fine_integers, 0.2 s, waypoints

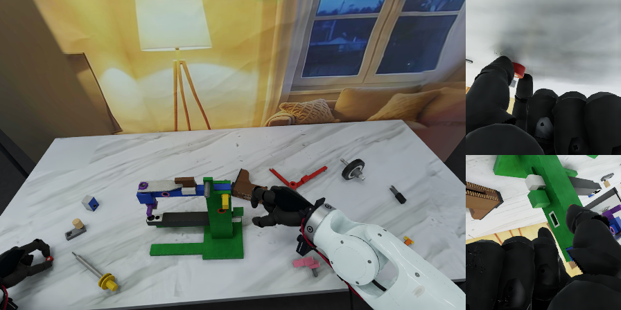R 411 -62 187, 3 90 -44, -100 1 -6, 27, tips 14 -126 203, 26 -148 199, -1 -111 118, 8 -116 107, 22 -114 97. L 400 514 11, 45 -62 -64, 79 61 -4, 15, tips -7 145 194, 0 156 186, -10 125 107, -2 127 93, 8 125 80. Camera 77 -4 704, 72 -1 -70, -4 -100 -2
41065,-6199,18727,-15494,14975,8945,2698,1386,-12604,20280,2567,-14809,19893,-90,-11147,11834,764,-11583,10721,2206,-11361,9653,40044,51379,1080,10111,20948,-5165,1463,-706,14474,19420,-20,15595,18583,-1049,12512,10717,-165,12689,9261,832,12480,8038

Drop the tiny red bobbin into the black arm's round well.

41068,-6211,18736,-15488,14977,8954,2842,1451,-12643,20244,2591,-14729,19841,-91,-11148,11833,767,-11581,10724,2205,-11361,9653,39970,51527,1264,10092,20942,-5155,0,-715,14464,19426,-29,15612,18595,-1050,12513,10717,-165,12689,9260,828,12484,8033
